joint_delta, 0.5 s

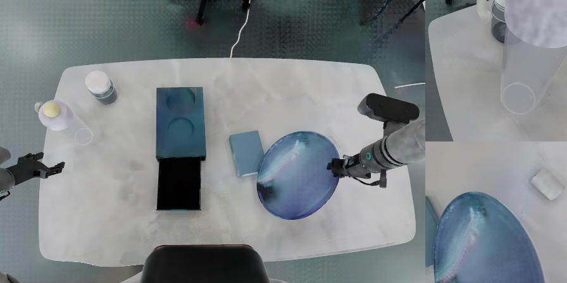R joints 36 41 -107 -99 -80 -98 228, 262 -357 229, -2 -3 -100, -27 -96 3, 7. L joints -3 -103 44 90 127 97 -126, 322 410 90, 50 -24 -83, -41 -91 2, 64. Camera 150 0 853, 29 -7 -95, -1 -100 7

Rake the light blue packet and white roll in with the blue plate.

R138477661455559676364493
